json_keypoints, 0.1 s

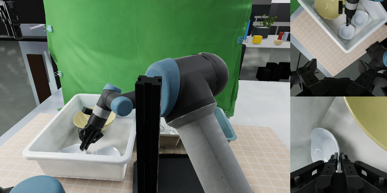R 367 368 50, -45 40 -80, 61 -53 -60, 7. L 319 509 534, 0 -2 -100, -65 -76 1, 85. Camera -266 16 630, 89 11 -44, 12 -99 0
{"right": {"points": [420.1, 320.1, 146.1, 358.7, 374.6, 57.6, 374.7, 360.6, 41.8]}, "left": {"points": [318.0, 510.5, 653.9, 284.4, 468.8, 534.4, 352.8, 548.4, 533.5]}}

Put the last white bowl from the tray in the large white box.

{"right": {"points": [418.7, 318.0, 139.2, 351.2, 377.0, 56.3, 379.0, 352.6, 29.0]}, "left": {"points": [318.1, 510.5, 653.8, 284.5, 468.8, 534.2, 352.9, 548.4, 533.4]}}
